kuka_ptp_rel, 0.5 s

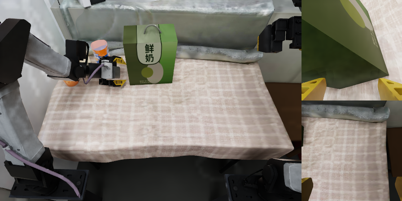R joints -2 66 79 -67 -3 -2, 281 -307 278, 60 5 -80, 3 -100 -3, 93. L joints -5 113 51 20 57 81, 399 137 54, 33 -86 -38, -77 -1 -64, 58. Camera -90 6 560, 57 3 -82, 3 -100 -1

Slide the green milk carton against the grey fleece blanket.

R: PTP_REL {A1 0.01, A2 0.07, A3 -0.02, A4 -0.04, A5 -0.02, A6 -0.05}
R: GRIP(94.0)
L: PTP_REL {A1 -2.09, A2 1.33, A3 -0.03, A4 7.05, A5 -5.51, A6 -6.67}
L: GRIP(59.0)
